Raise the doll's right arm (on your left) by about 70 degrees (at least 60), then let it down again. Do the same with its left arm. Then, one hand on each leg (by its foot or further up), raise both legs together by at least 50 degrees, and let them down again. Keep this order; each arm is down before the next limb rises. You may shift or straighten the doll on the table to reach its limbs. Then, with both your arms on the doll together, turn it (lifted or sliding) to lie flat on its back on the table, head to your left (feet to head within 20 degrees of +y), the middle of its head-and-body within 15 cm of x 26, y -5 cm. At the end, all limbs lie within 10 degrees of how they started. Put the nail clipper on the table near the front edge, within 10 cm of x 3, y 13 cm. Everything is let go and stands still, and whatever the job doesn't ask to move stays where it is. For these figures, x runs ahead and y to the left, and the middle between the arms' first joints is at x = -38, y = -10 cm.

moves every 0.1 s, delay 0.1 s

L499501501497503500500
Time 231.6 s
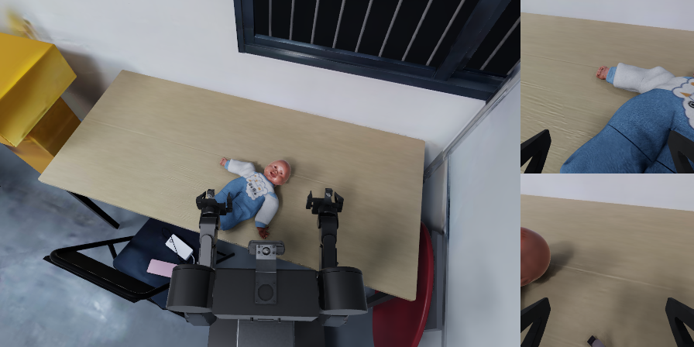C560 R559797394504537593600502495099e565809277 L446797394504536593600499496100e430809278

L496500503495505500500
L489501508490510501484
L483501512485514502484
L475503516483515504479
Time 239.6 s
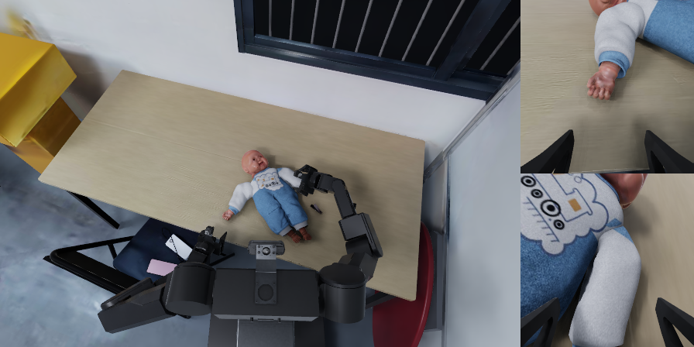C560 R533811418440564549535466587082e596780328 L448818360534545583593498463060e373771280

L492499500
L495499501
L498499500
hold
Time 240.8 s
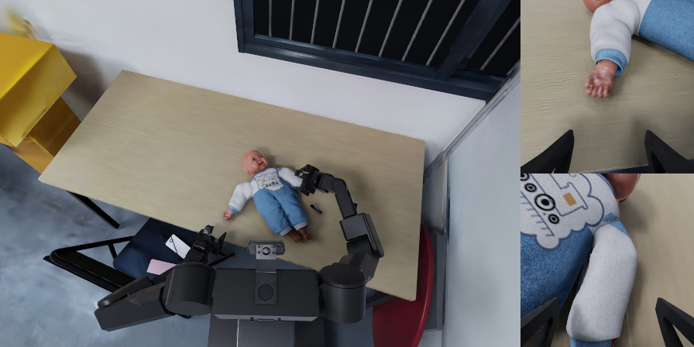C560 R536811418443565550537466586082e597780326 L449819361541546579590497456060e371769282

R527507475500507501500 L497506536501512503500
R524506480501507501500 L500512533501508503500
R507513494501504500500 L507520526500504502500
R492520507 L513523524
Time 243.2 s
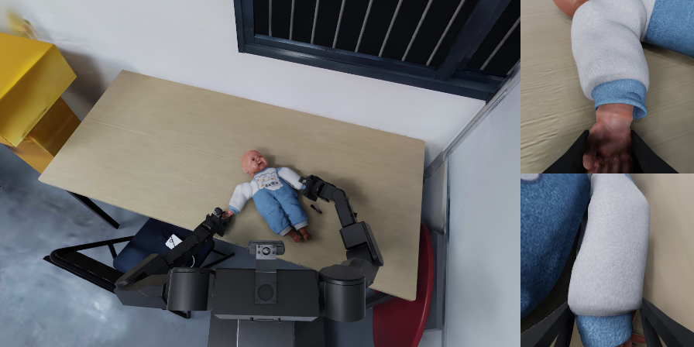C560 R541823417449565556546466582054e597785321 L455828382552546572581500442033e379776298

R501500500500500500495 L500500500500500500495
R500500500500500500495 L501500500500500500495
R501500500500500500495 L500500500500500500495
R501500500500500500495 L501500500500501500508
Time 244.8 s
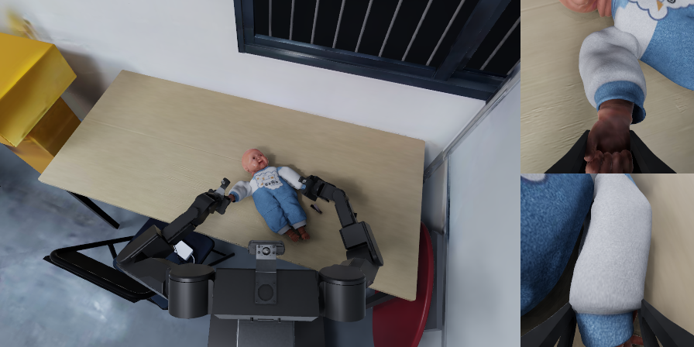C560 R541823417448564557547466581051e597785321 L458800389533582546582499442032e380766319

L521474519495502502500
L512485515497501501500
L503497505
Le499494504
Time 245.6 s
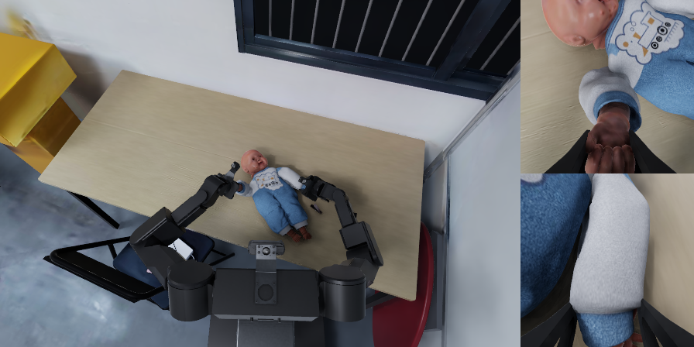C560 R541823417448564556547466582050e597785321 L466789397532585541581499441032e388763333

L498503497
L498502498
L498502498
L499501499
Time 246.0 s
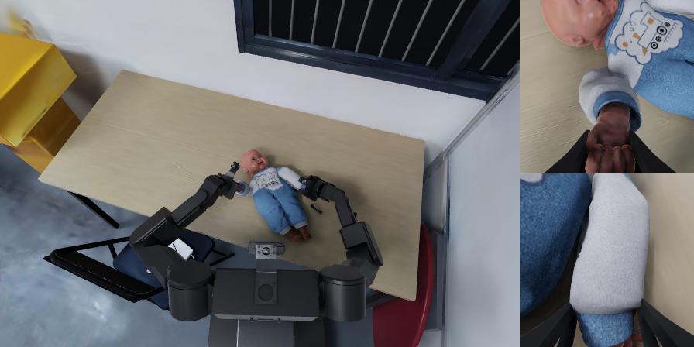C560 R541823417448564556547466582050e597785321 L466789397532585541580498441032e387763333

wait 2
L496503495502500499500
L494506491503500498500
L487516481506499496500
L485520473510500493500
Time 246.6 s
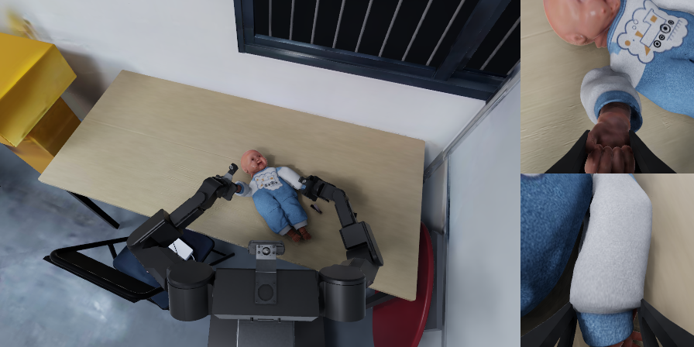C560 R541823417448564556546466582050e597785321 L464791396534583544581498441032e385763329

L484529468511501493500
L486533469511501493500
L491534474511501493500
L494537477510501492500
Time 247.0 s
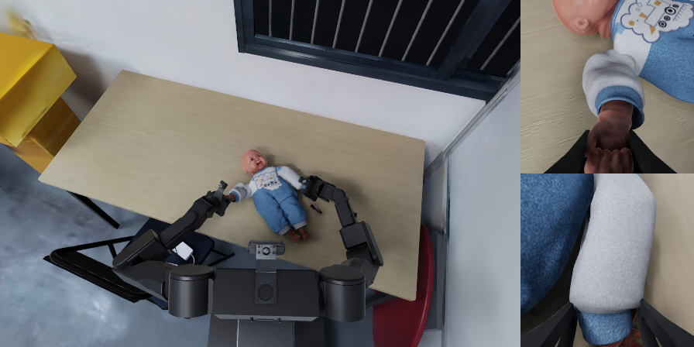C560 R541823417448564556546466582050e597785321 L457803388542570558581500442032e376766312

L497540484510500492500
L494547490510499493500
L498546496508499493500
L500544500506498494500
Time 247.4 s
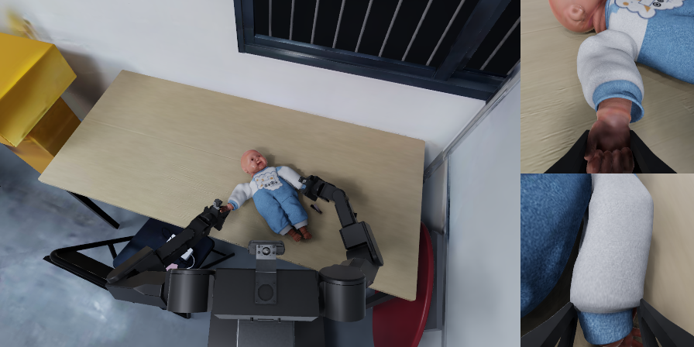C560 R541823417449564557547466581050e597785321 L455816382550553568580501440032e374769301

L502531503504498495524
L503521504502498497524
L502508505502498499515
L501505503
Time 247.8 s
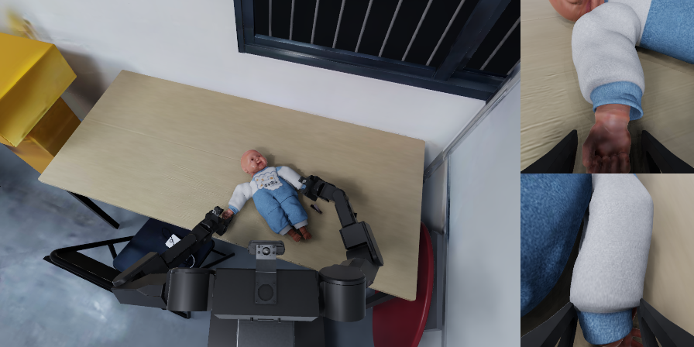C560 R541823417449564557547466581050e597785321 L455826382552547571581500441054e377774299

L502503502
L502502502
L502502502
L502502502
L501501502
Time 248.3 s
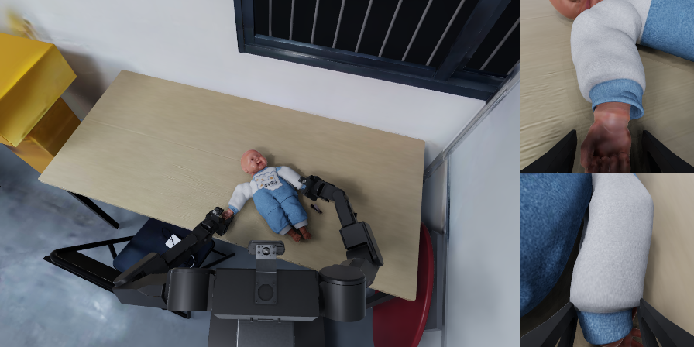C560 R541823417449564557547466581050e597785321 L455827382552547571581500441055e378775299

hold
L499499502
L499499502
hold
hold
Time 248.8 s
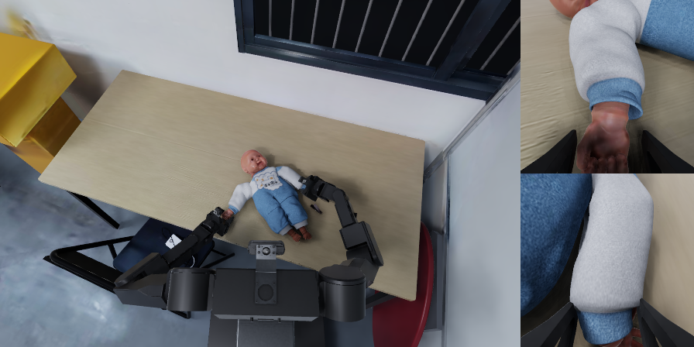C560 R541823417449564557547466581050e597785321 L456828382552547572581500441055e378775299

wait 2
R500494500499499497500 L499496498
R500489500498498494500 L497492496
R498475502495496489500 L495482491
R494460505494494485500 L494473487
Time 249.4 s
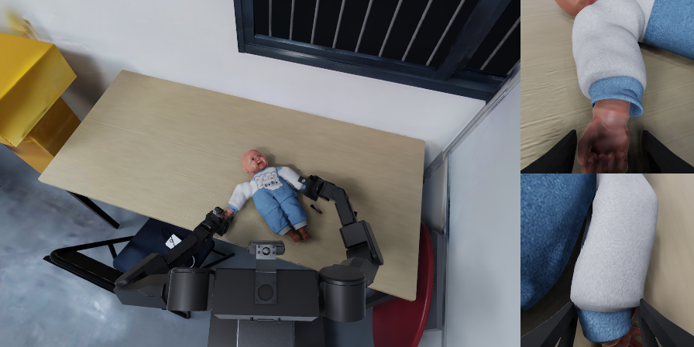C560 R542823416452571552543468584050e596783324 L454828382550547572582500443055e378775298

R487446514496492484500 L495462484502503499500
R481446516494492484500 L497459484502503498500
R473453517492493484500 L499460483502503498500
R469461518490494484500 L499461482502503499500
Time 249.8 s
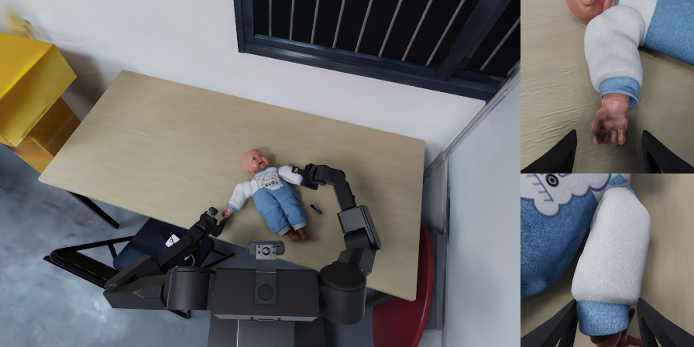C560 R539806418467587538527470592049e593774336 L450820378550548573583500444055e373769295

R466471517488494485500 L501467485502503499500
R466477518487495485500 L504472488502504498500
R474488514489497489500e472454537 L507480491501503498500
R482495509492499493500e483460525 L506485493501503499500
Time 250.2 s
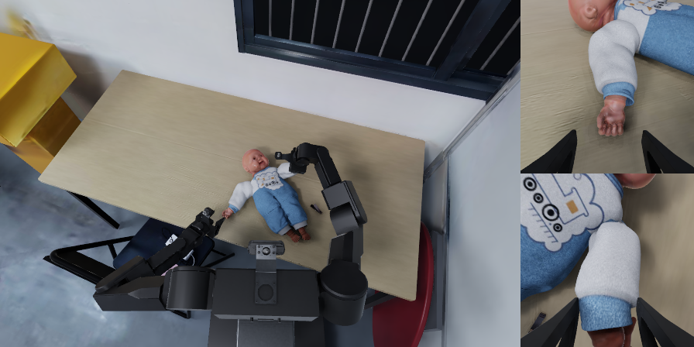C560 R527793424482596521514481597049e580761354 L447813375550547573582500443055e369763293

R498504503496500493500 L508487494501503499500
R503507501498502496500 L506488494501502499500
R501505500 L507487494502503499500
R500504499 L507488494501503499500
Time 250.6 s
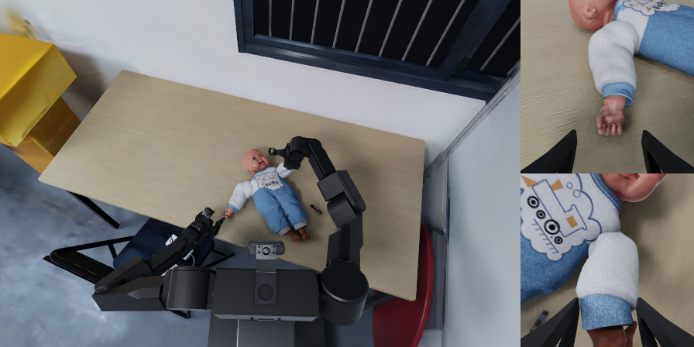C560 R524791426486598517512484598049e577752360 L448812375550547572582500443055e369763292

R501504499499500499495 L504491496
R500504499499500499495 L503495498
R500503499499501499495 L502497499
R500502499499500499495
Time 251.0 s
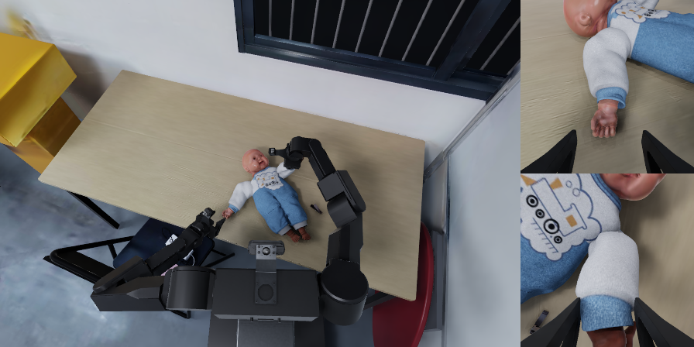C560 R524792426487598517513485598044e577752360 L449810373552546572581500442055e368762292

R499502499499499500495
R499501500500500500495
R498501499500500500495
R498500499500499500495
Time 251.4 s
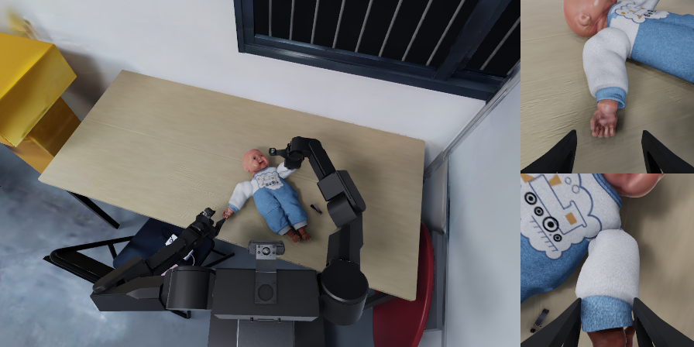C560 R525792426488598516513485598043e577752360 L449810373552546572581500442055e368762292

R497500499500499500509
R498500499
R498500499
R498501499
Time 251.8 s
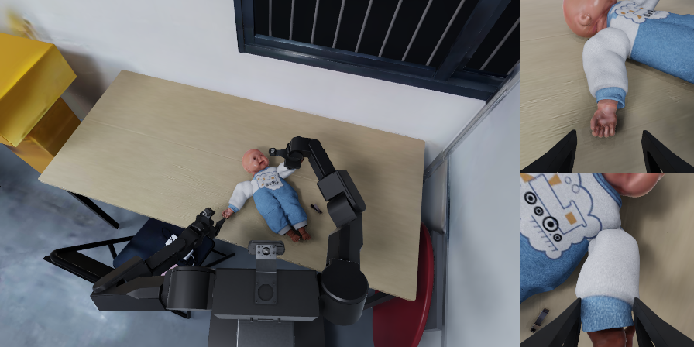C560 R525792426488598516513485598043e577752360 L449810373552546572581500442055e368762292

R498501499
R503503497502500503500
R508505495504501505500
R522517488508503511500
R533527483511504515500e555529460
